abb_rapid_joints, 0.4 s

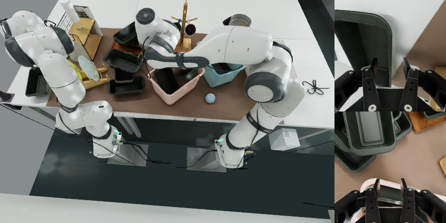R joints 34 7 26 -101 -21 121 8, 368 138 266, 31 11 -95, 86 -47 22, 42. L joints 17 24 24 -101 14 113 17, 380 885 89, -41 16 -90, 28 -91 -29, 49. Camera -272 -10 951, 41 3 -91, 8 -100 1
T_ROB_R: MoveAbsJ [34.5,7.3,26.3,-101.1,-20.9,120.6,8.2], vmax, fine, tool0;
T_ROB_R: g_MoveTo 42.3;
T_ROB_L: MoveAbsJ [17.0,23.9,23.6,-101.2,14.2,112.8,16.9], vmax, fine, tool0;
T_ROB_L: g_MoveTo 49.3;

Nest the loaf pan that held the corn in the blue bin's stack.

T_ROB_R: MoveAbsJ [40.9,18.1,27.1,-91.2,-30.0,121.9,12.5], vmax, fine, tool0;
T_ROB_R: g_MoveTo 42.7;
